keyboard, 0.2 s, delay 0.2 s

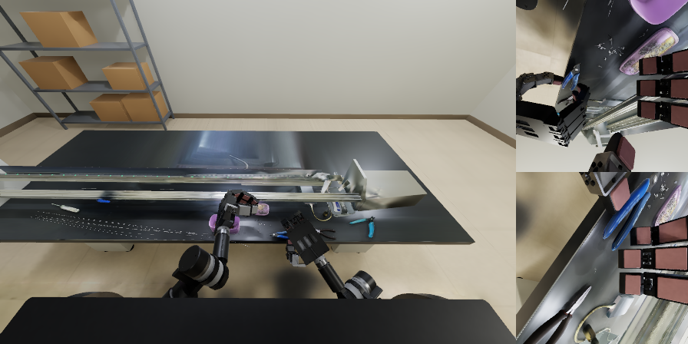R 149 775 377, -84 44 31, 26 -18 95, 30, tips -25 92 160, -25 137 164, -38 142 127, -37 160 100. L -11 634 431, 68 -41 61, 6 -79 -61, 58, tips -23 -99 156, -24 -156 169, -29 -179 145, -28 -197 117. Base. Camera 801, 0 70 71, 100 0 0

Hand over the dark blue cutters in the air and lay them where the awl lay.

R> d1 x1 L> x1
